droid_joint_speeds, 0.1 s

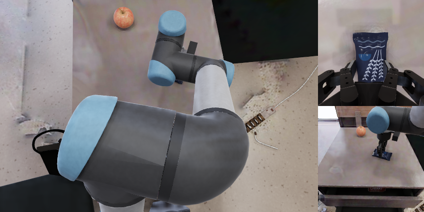R joints -202 -65 111 -136 -90 94, 562 -88 25, 1 -1 -100, -90 44 -1, 50. Camera 154 18 889, 30 -5 -95, -16 -99 0

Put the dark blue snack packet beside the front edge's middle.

[0.01, -0.09, -0.07, 0.20, -0.02, 0.01, 0.89]
